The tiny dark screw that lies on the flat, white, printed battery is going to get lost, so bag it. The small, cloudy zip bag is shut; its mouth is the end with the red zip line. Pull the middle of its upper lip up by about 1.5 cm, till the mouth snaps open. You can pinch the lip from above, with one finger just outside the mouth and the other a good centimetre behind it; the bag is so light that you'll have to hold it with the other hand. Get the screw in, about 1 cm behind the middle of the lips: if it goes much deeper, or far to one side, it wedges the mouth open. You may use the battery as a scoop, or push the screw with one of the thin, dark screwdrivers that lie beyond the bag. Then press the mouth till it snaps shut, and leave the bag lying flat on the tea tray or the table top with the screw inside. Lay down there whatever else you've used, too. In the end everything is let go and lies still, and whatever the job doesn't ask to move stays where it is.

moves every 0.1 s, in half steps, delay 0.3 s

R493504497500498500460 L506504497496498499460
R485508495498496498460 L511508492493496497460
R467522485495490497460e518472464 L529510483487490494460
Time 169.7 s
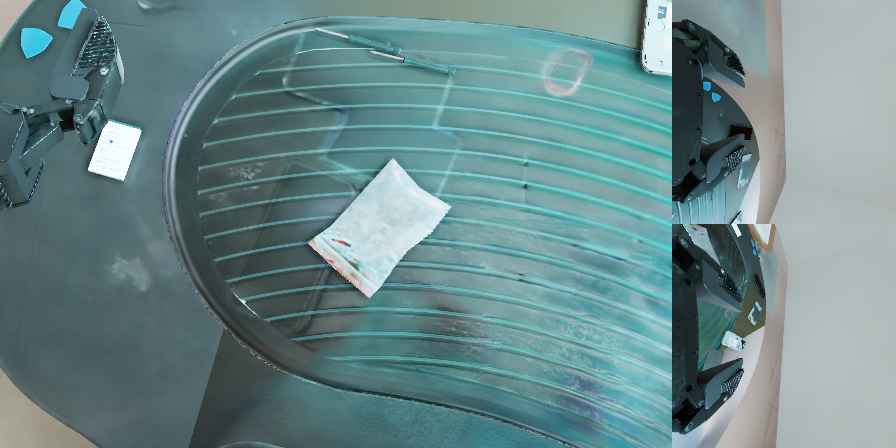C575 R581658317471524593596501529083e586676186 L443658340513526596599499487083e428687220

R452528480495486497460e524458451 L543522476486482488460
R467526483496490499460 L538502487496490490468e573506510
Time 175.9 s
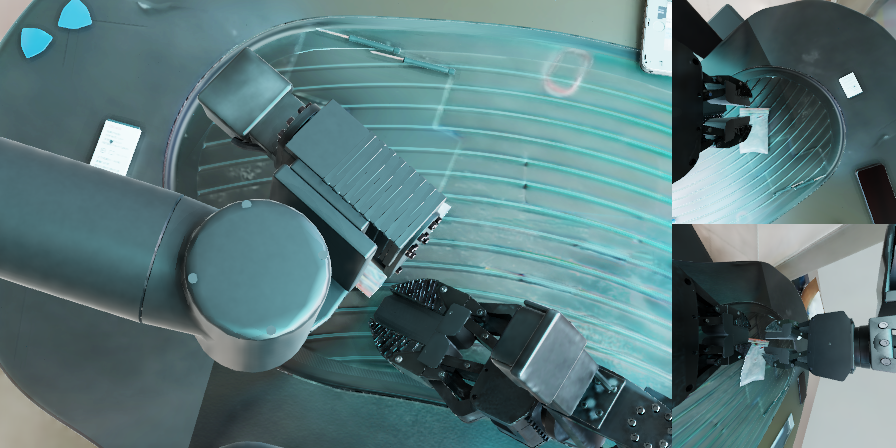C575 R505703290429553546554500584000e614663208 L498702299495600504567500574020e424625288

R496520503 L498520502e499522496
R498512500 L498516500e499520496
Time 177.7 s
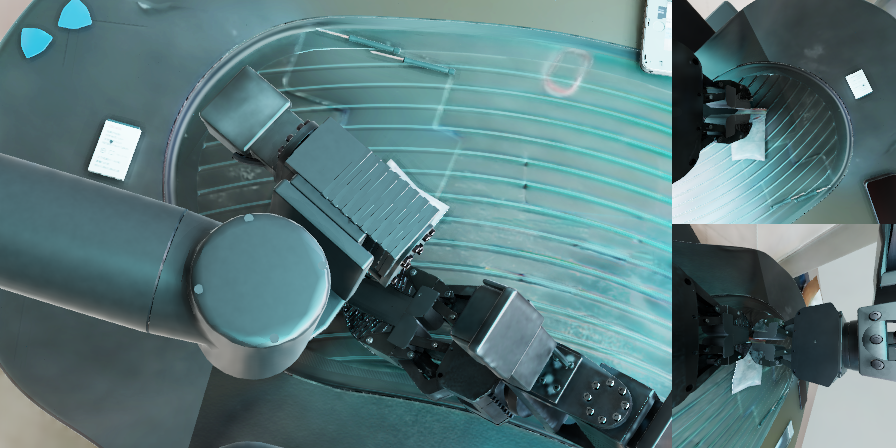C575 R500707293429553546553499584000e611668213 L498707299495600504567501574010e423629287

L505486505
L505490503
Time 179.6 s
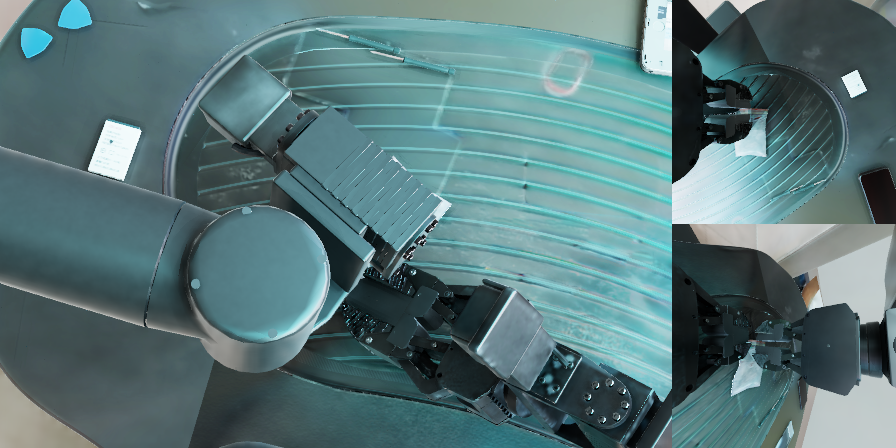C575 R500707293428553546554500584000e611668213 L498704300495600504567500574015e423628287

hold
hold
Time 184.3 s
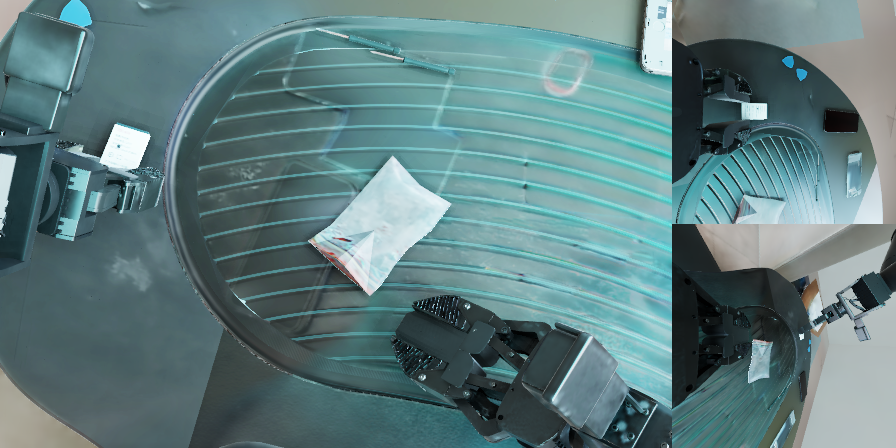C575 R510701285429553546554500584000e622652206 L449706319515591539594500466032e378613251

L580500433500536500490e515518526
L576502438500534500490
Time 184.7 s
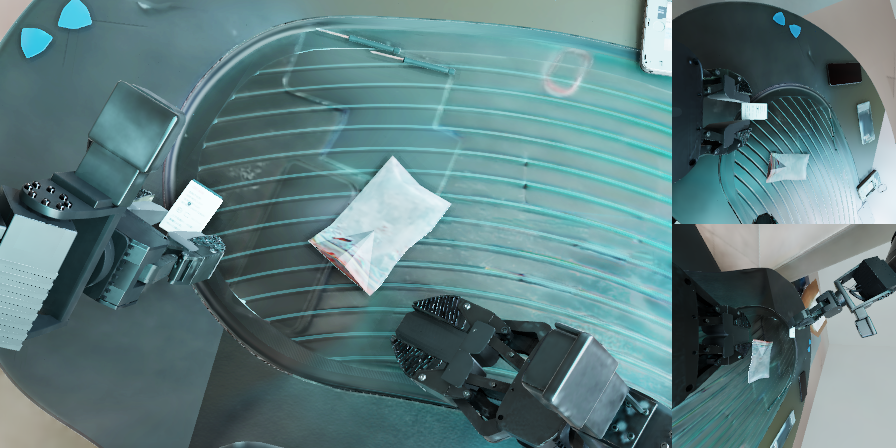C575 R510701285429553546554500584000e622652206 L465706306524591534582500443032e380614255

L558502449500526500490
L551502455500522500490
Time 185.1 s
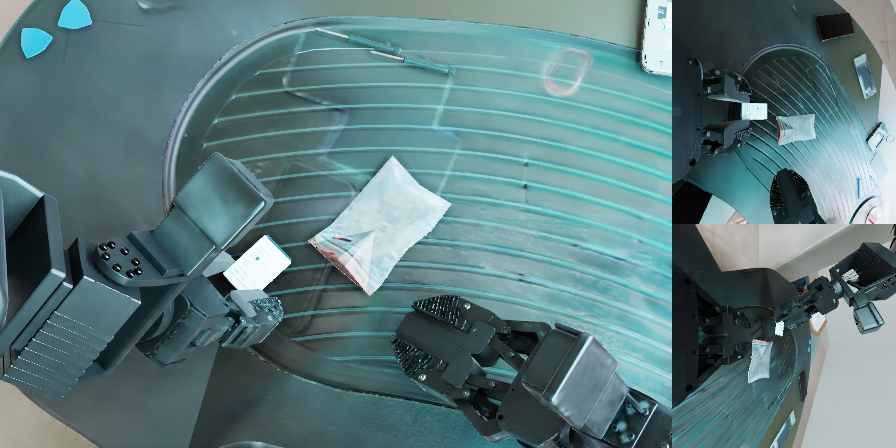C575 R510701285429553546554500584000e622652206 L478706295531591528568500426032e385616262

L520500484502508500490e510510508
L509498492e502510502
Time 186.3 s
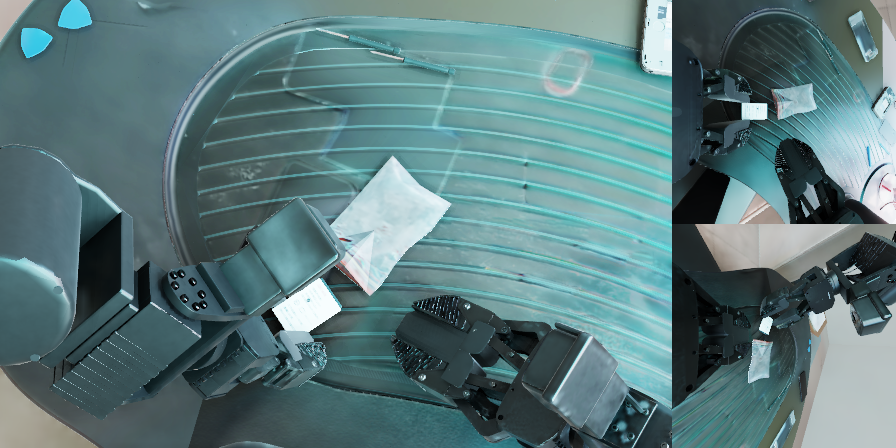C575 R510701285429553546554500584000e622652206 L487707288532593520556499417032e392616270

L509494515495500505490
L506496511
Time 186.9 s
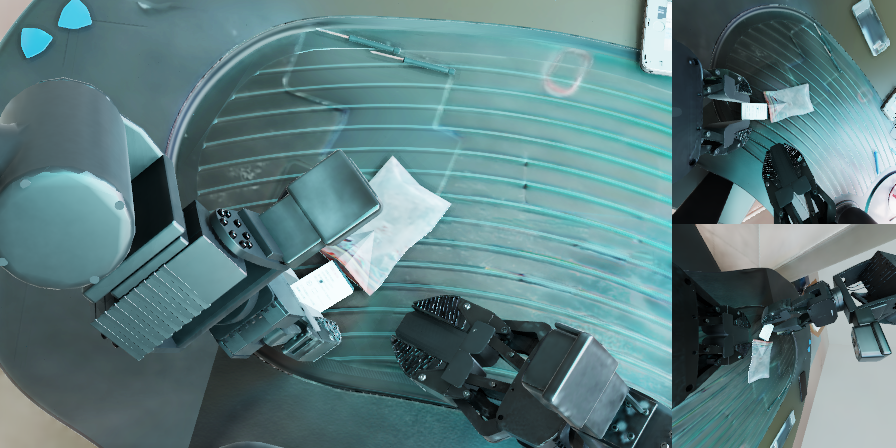C575 R510701285429553546554500584000e622652206 L490706291526596513555496417032e401612277

L501492508490498510490
L501494506490500510490
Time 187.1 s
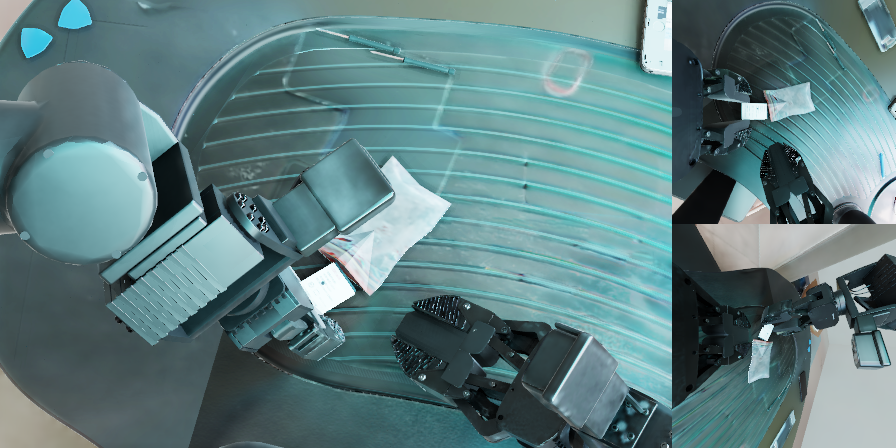C575 R510701285429553546554500584000e622652206 L490706291522597509556495417032e404611280

L499494506490500510490
L501492506488498510490
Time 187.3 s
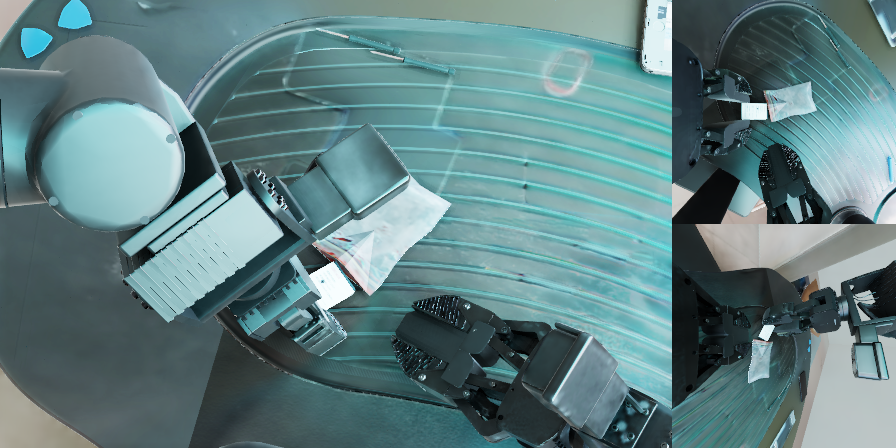C575 R510701285429553546554500584000e622652206 L490705292518598504556493417032e408609282

L501492506488498512490
L501492508490500512490
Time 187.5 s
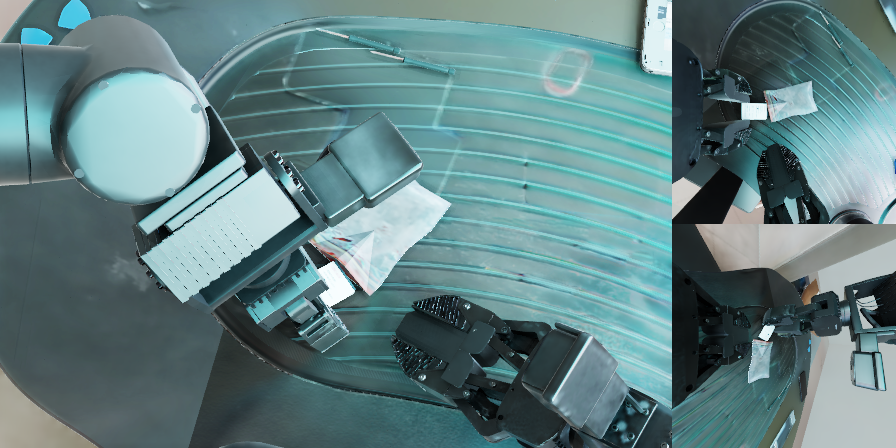C575 R510701285429553546554500584000e622652206 L490705292515599500556492418032e412607284

L501496506495500507490
L501498506
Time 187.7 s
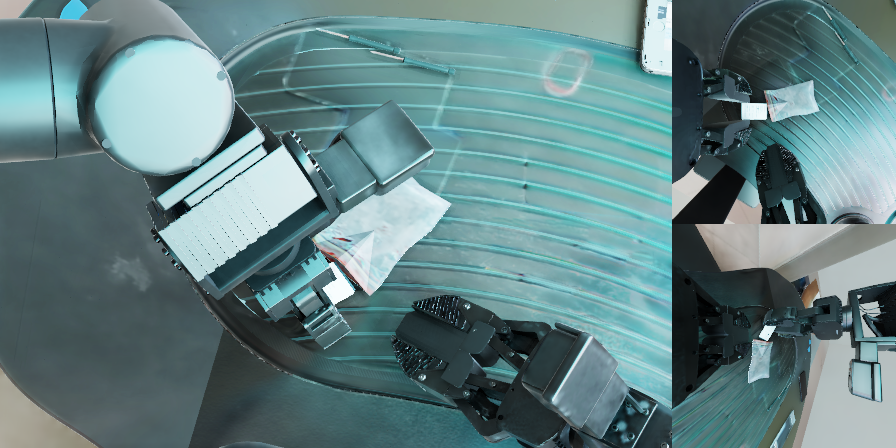C575 R510701285429553546554500584000e622652206 L490704292511599495557490418032e416606285

hold
hold
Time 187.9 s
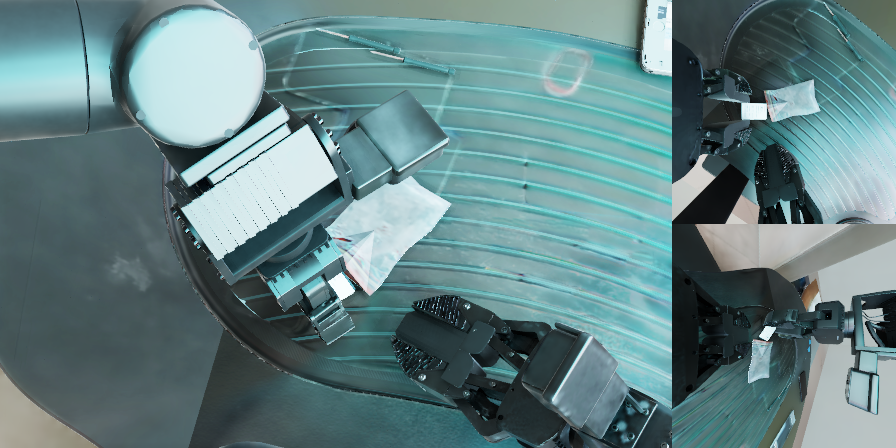C575 R510701285429553546554500584000e622652206 L490703292507599492557490418032e420604287

hold
hold
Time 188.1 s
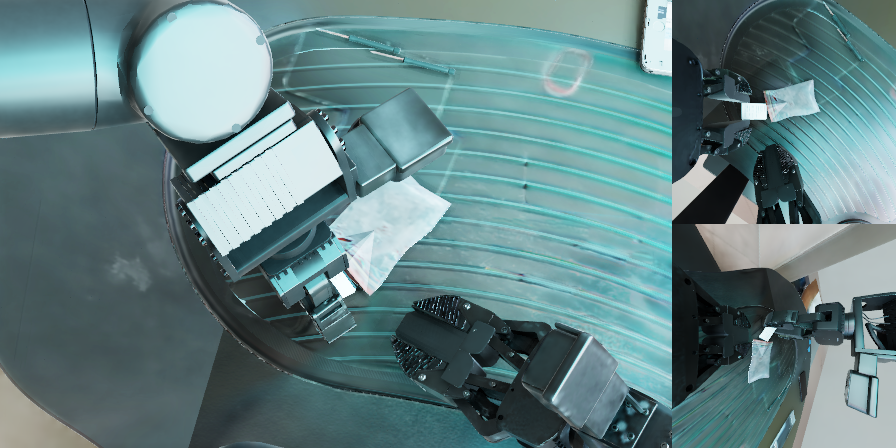C575 R510701285429553546554500584000e622652206 L490704292507599492557490418032e420604287

hold
hold
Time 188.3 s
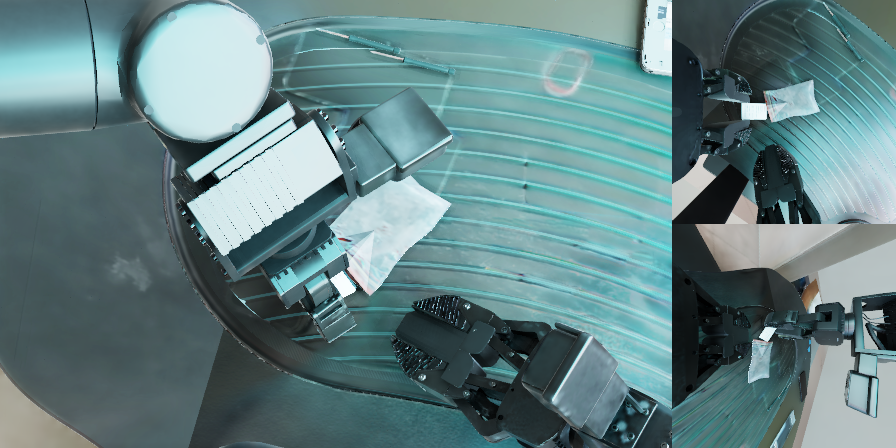C575 R510701285429553546554500584000e622652206 L490703292507599492557490418032e420604287

hold
L495500497502500498490
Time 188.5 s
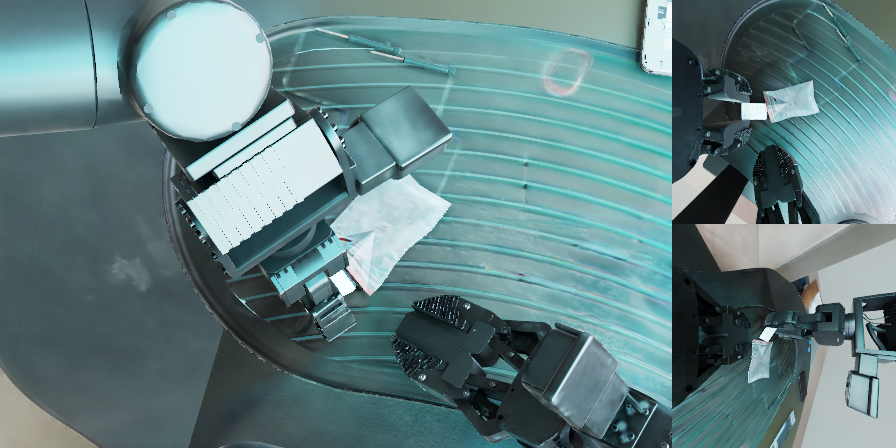C575 R510701285429553546554500584000e622652206 L490703293506599492557490419032e420604287

L493500493
L487500486505500493490
L482500481508500490490
L451502476514498487490
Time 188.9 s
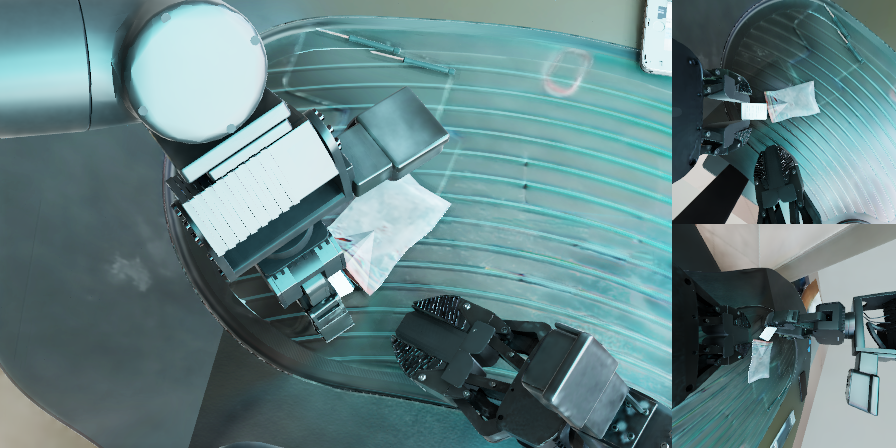C575 R510701285429553546554500584000e622652206 L490703292507599492557490419032e419604287

L426504474520496484490
L410504471523492480490
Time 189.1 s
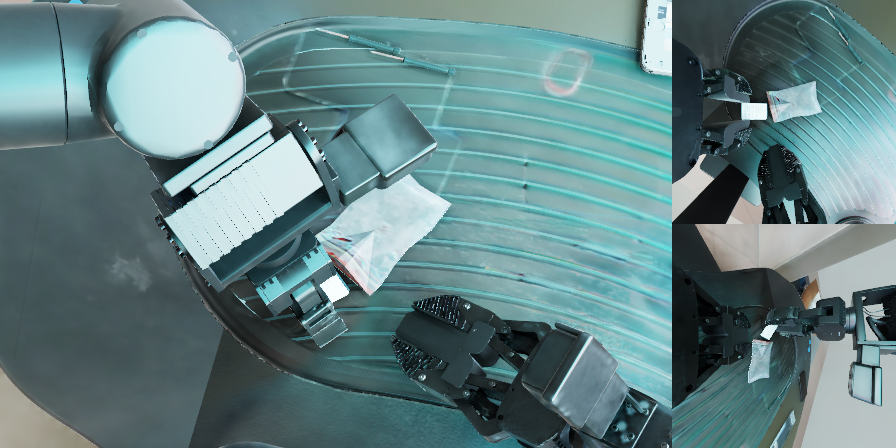C575 R510701285429553546554500584000e622652206 L488703291510599495557490418032e414605285

L405504470523492480490
L403504470523492480490
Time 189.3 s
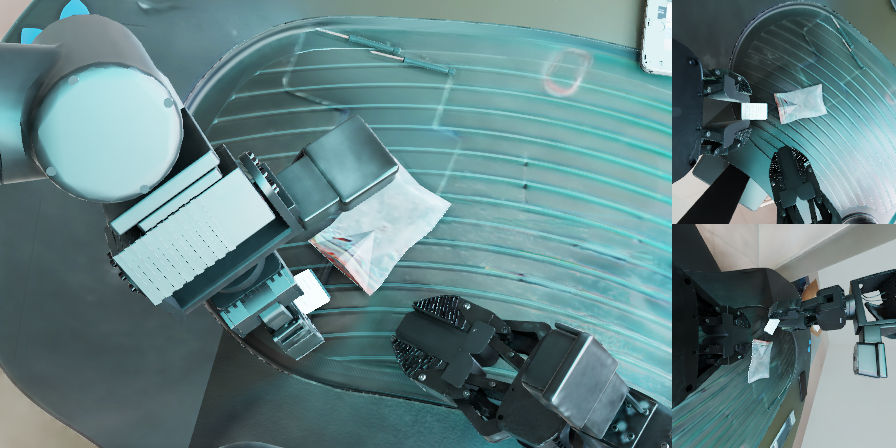C575 R510701285429553546554500584000e622652206 L482703289514599501557493418032e404606279

L403504470523492480490e397544297
L427508476516494485490
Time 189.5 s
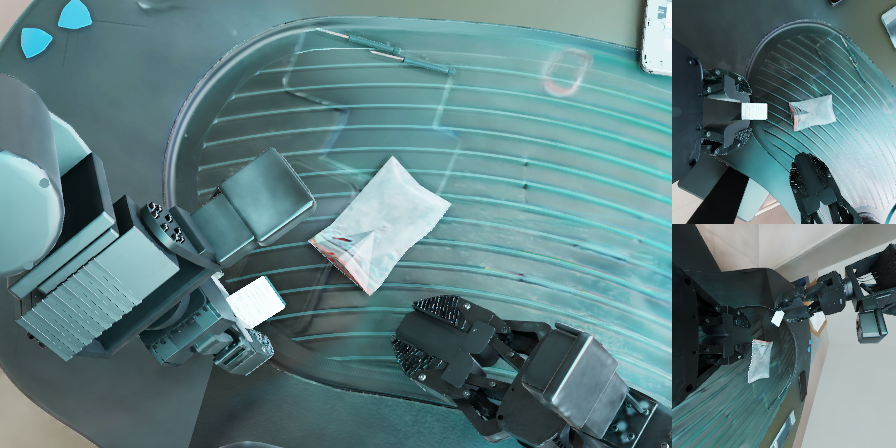C575 R510701285429553546554500584000e622652206 L473704287521597510559496419032e390610266

L450514482511494492490
L478518492505498495490
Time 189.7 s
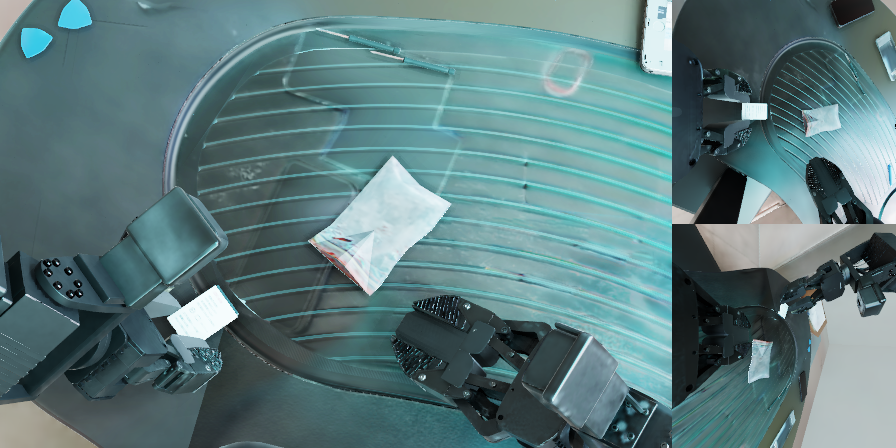C575 R510701285429553546554500584000e622652206 L463704285528594519560498420032e378614249

L494524491
L501518496
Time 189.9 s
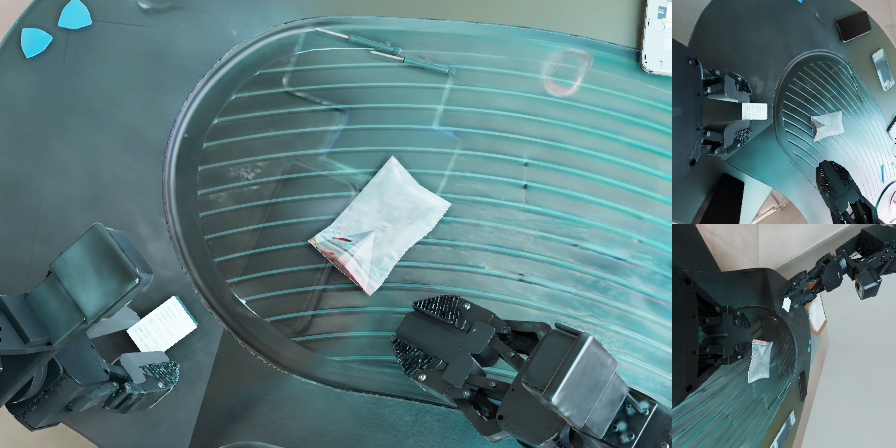C575 R510701285429553546554500584000e622652206 L456705283532592525562500422032e372617233

L499512496
L502506498
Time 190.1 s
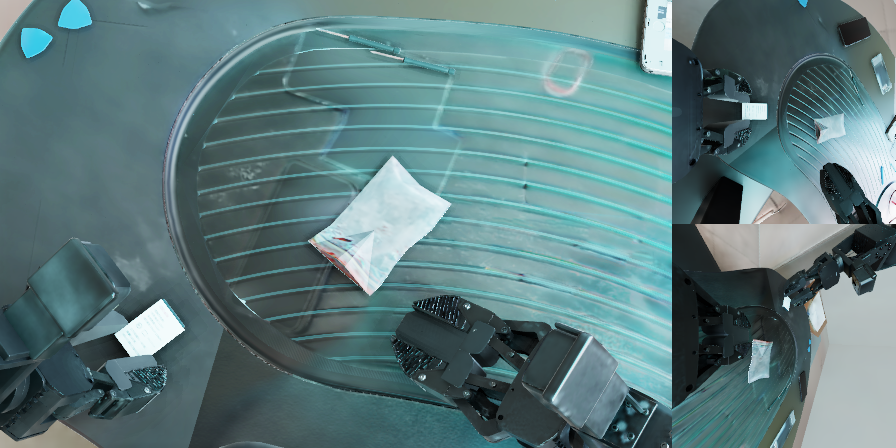C575 R510701285429553546554500584000e622652206 L454707282533591526562500422032e371618228

hold
hold
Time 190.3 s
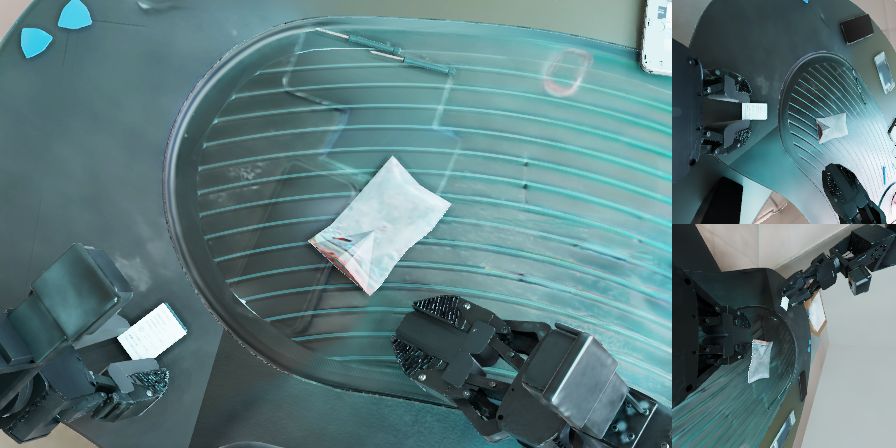C575 R510701285429553546554500584000e622652206 L454709282533591526562500422032e371618228

hold
hold
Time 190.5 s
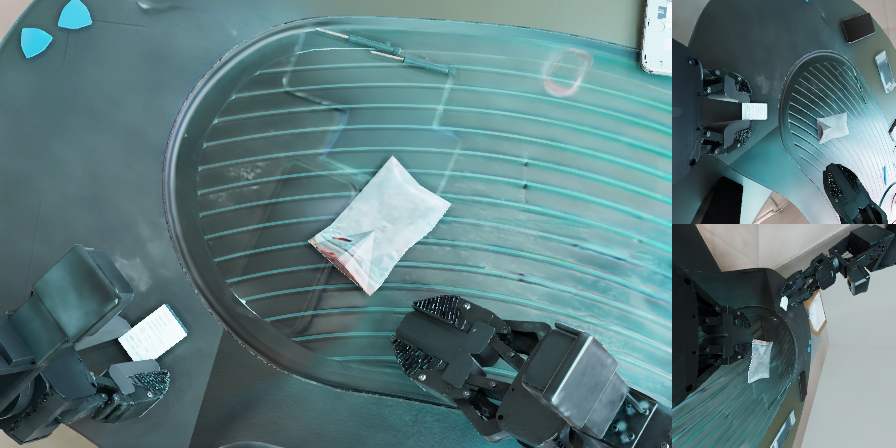C575 R510701285429553546554500584000e622652206 L454709282533591526562500422032e371618228

R482498511 L500500502500500500517
R464496525500498500500 L498500502500500500517
R435490546500496502500 L500500500500500500514
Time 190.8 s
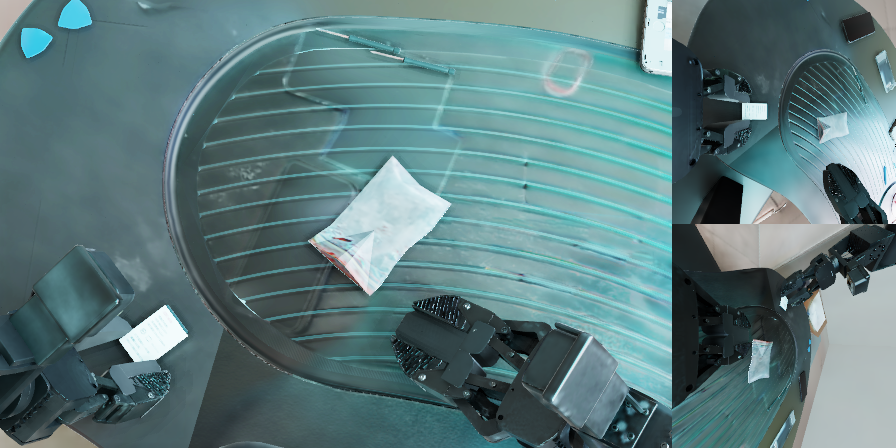C575 R510701285429553546554500584000e622653206 L454709281533591526562500422032e371618228

R419490559502494502500 L500500500500500500507
R433500548 L500492500
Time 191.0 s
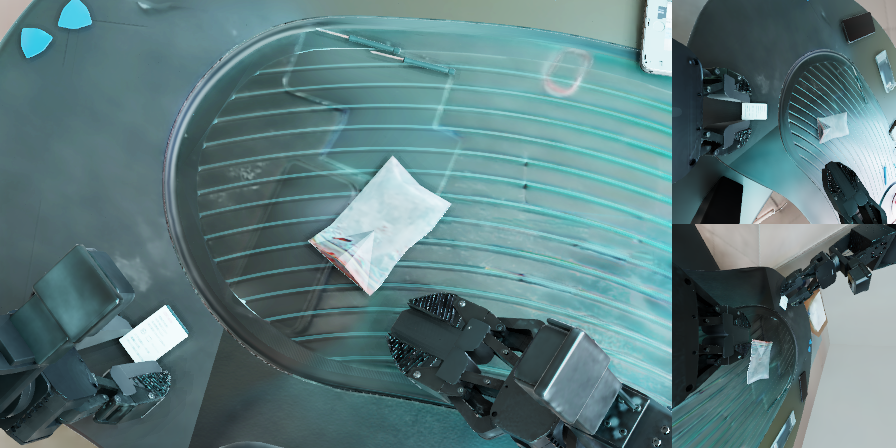C575 R508701287429553545554500584000e620656208 L454709282533591526562500422038e371618228

R457518532 L500486500
R482530511 L500468502500500500535
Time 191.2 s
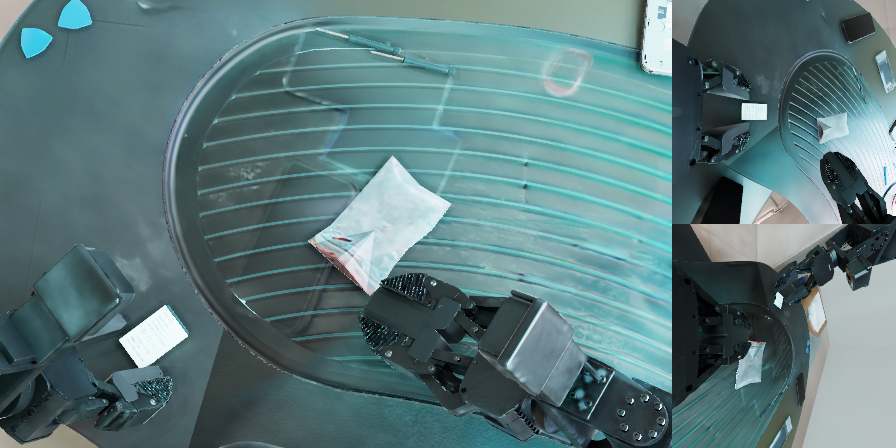C575 R502701291428553544553500585000e614664214 L454709282533591526562500422047e371618229

R492526503 L500452500502500500535
R498520500 L496434503504500501528
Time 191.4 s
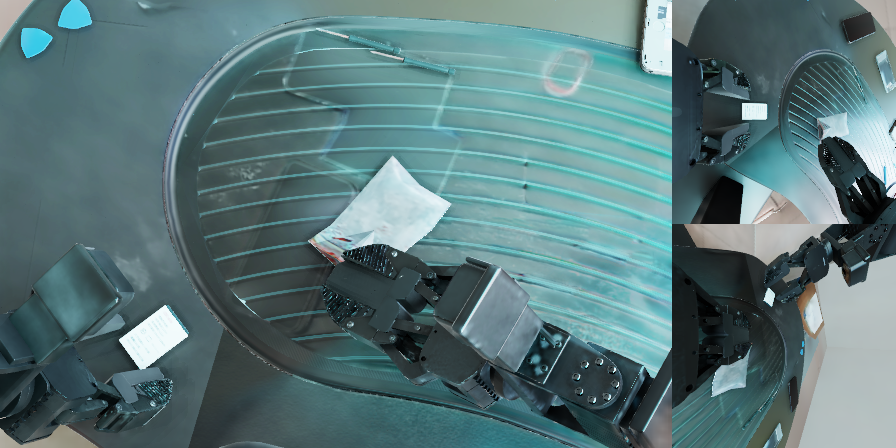C575 R495701296427552544551499586000e608670220 L454709281533591525562499422048e371618228

R500518500 L494426501502500502513
R502510500 L497440507
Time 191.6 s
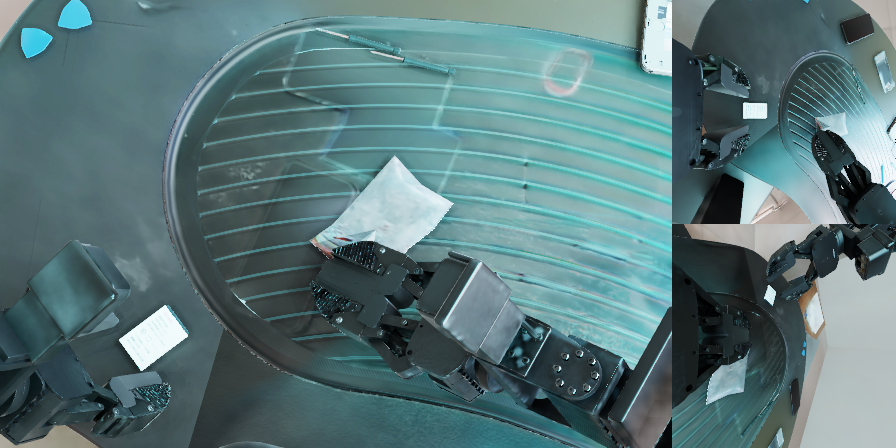C575 R494703297427552544551499586000e607672221 L454706281533591525562499422062e371617228

R502506498 L497460507
R500504498 L498482502
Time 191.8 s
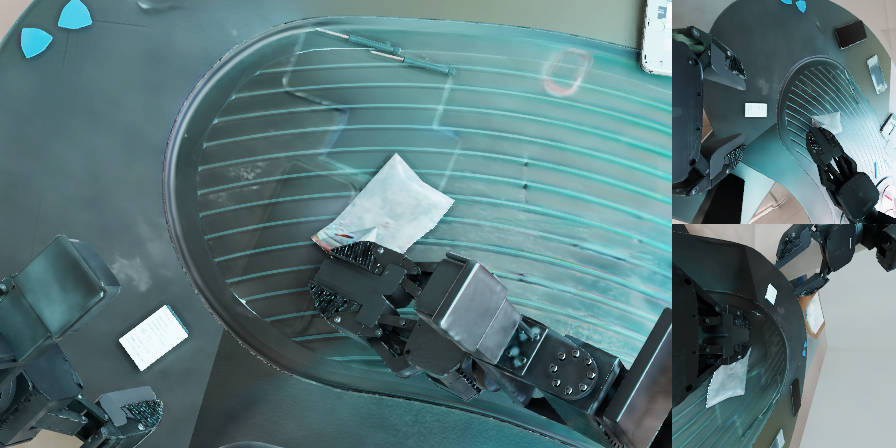C575 R494705297427552544551499586000e607672221 L454699280533591525563499422081e370616226

L500492502
hold
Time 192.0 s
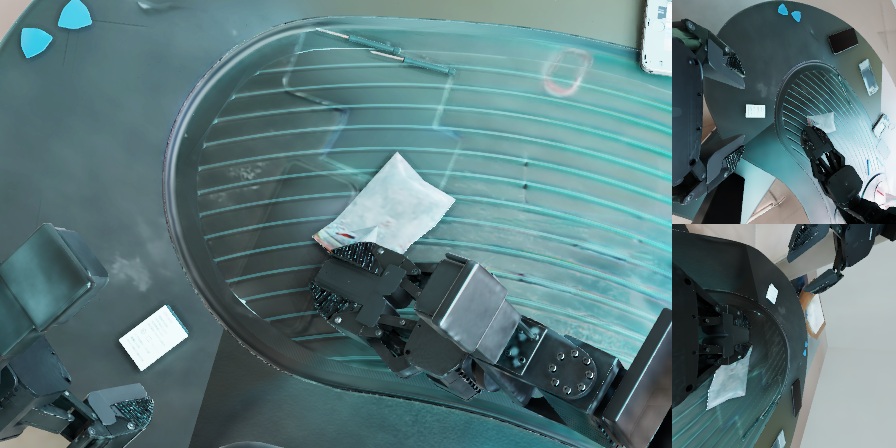C575 R494705297427552544551499586000e607672221 L453694281532591525563499422083e370615226

hold
hold
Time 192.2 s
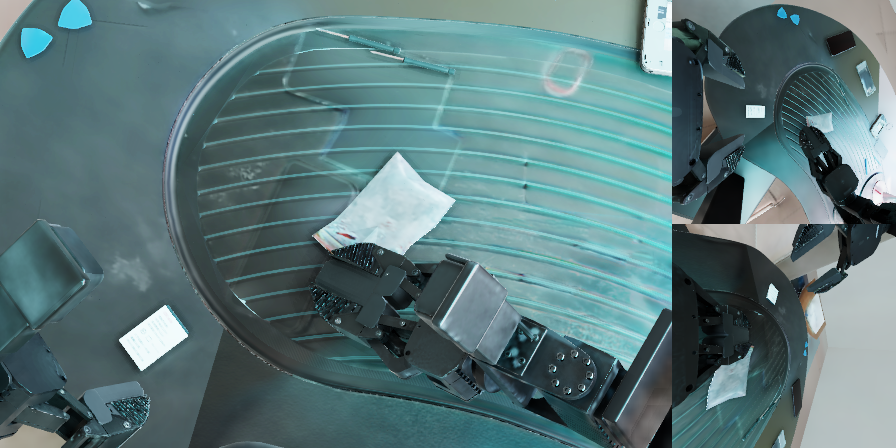C575 R494705297427552544551499586000e607672221 L453692281532591526563500422083e370615225

R502494500
R504488497
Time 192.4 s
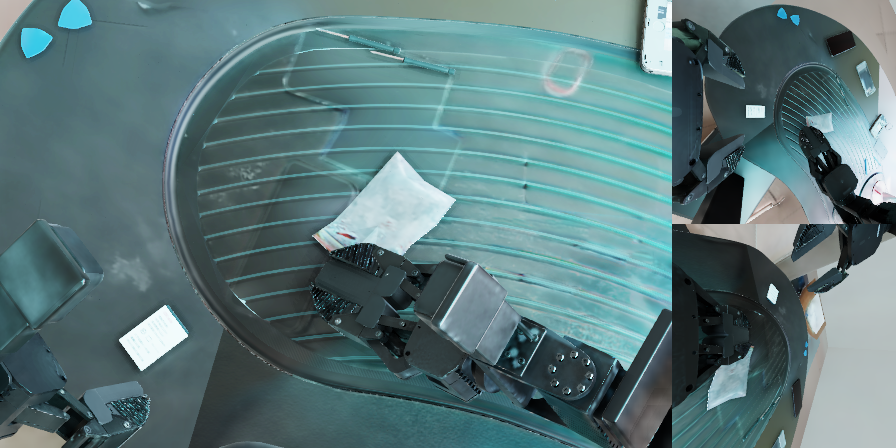C575 R494706297427552544551499586000e607672221 L453692281532591526563500422083e370615225

R509470494
R517460491
R539456479500500500540
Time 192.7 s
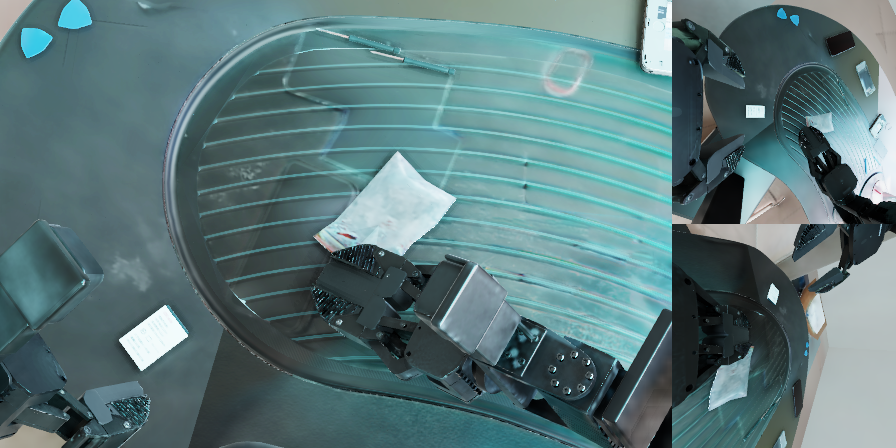C575 R494705297427553544551500586000e607672221 L453692281532591526563500422083e370615225

R561458465500500500540
R568460460502502500540
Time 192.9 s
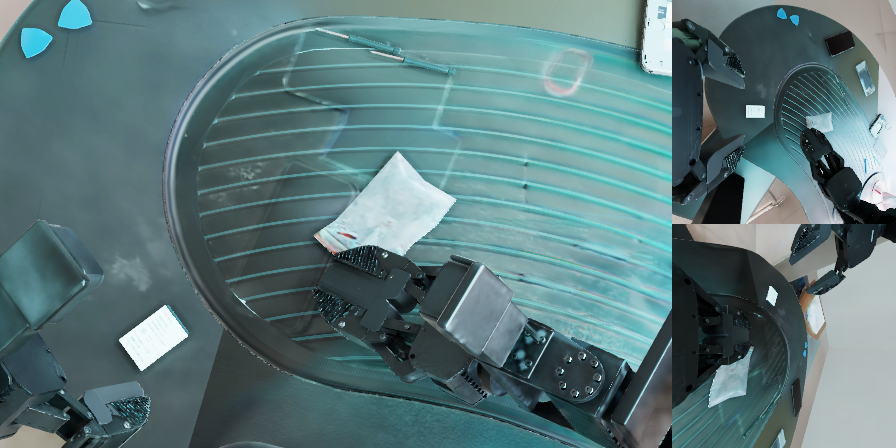C575 R495702296427553543551500586000e608671220 L453692281532591526563500422083e370615225

R564462458502502500540
R545474470500500500540
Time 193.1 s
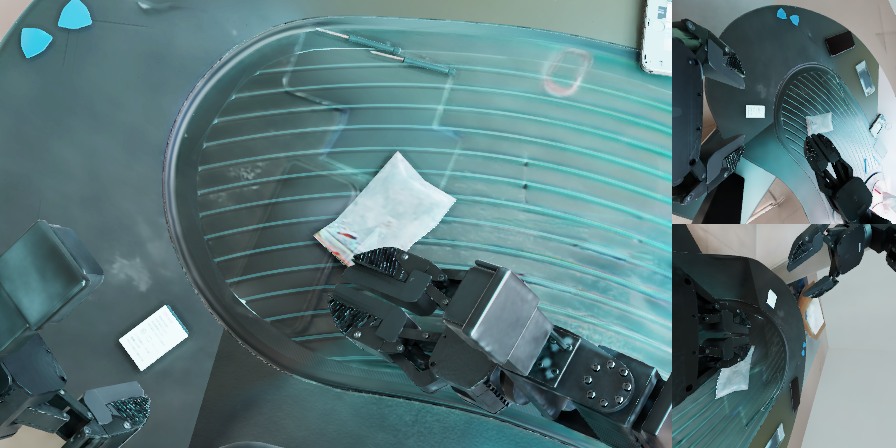C575 R500698293427553543551500586016e612667218 L453692281532591526563500422083e370615225

R531484480500500500535
R515492491500500500522e519466495
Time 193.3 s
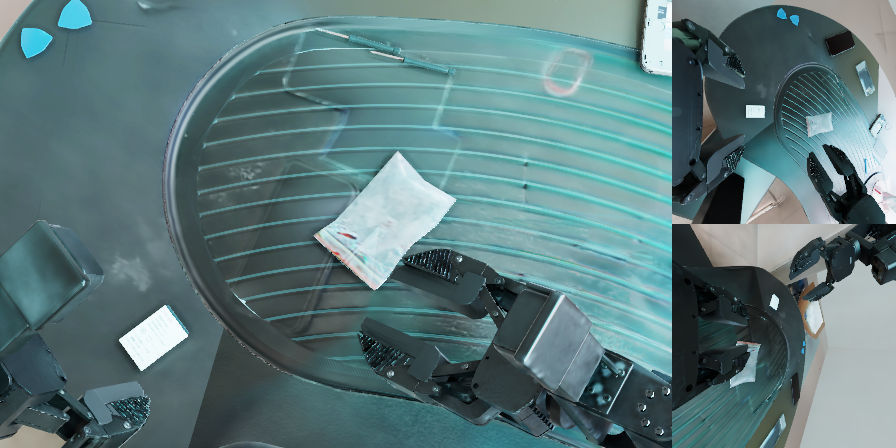C575 R506694289427553544551500586042e619659212 L453692281532591526563500422083e370615225

R503496495500500500511e511482506
hold
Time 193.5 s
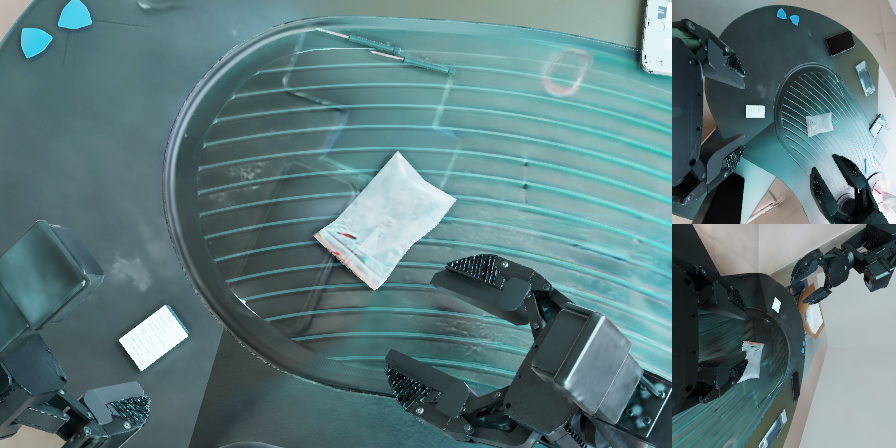C575 R511692286427553544551500586066e623652208 L453692281532591526563500422083e370615225

hold
hold
